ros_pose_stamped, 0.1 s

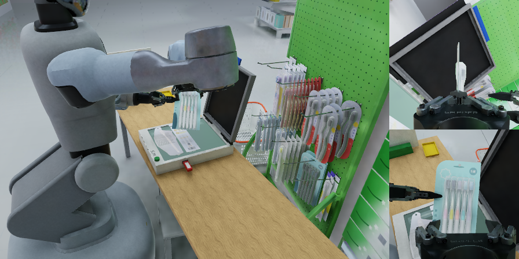R 414 31 708, 31 51 -80, 89 -44 7, 85. L 403 133 655, 87 -50 -3, -24 -47 85, 2. Camera -36 -909 1229, 38 75 -54, 89 -45 0
right_pose: {position: {x: 0.4138, y: 0.0306, z: 0.7081}, orientation: {x: -0.801, y: -0.509, z: -0.284, w: 0.139}}
right_gripper: {position: 0.0850}
left_pose: {position: {x: 0.4035, y: 0.1332, z: 0.6554}, orientation: {x: 0.694, y: 0.175, z: 0.504, w: 0.484}}
left_gripper: {position: 0.0022}

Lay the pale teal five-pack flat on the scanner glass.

right_pose: {position: {x: 0.4078, y: 0.0018, z: 0.7120}, orientation: {x: -0.739, y: -0.581, z: -0.324, w: 0.104}}
right_gripper: {position: 0.0452}
left_pose: {position: {x: 0.4042, y: 0.1283, z: 0.6522}, orientation: {x: 0.688, y: 0.219, z: 0.466, w: 0.511}}
left_gripper: {position: 0.0000}
